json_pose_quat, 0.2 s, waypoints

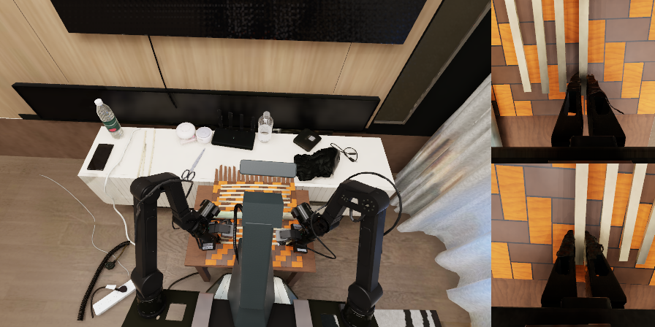R 184 -134 26, -3 37 -93, 100 8 0, 7. L 172 142 29, 1 -38 -92, -100 -1 -1, 7. Camera -147 26 1049, 56 3 -83, 6 -100 1
{"right": {"position": [0.184, -0.134, 0.026], "rotation": [0.139, -0.667, -0.720, -0.130], "gripper": 0.007}, "left": {"position": [0.172, 0.142, 0.029], "rotation": [0.135, 0.698, -0.689, 0.142], "gripper": 0.007}}

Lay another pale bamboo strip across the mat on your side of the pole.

{"right": {"position": [0.184, -0.134, 0.036], "rotation": [0.146, -0.667, -0.718, -0.133], "gripper": 0.014}, "left": {"position": [0.172, 0.142, 0.039], "rotation": [0.139, 0.697, -0.689, 0.145], "gripper": 0.057}}
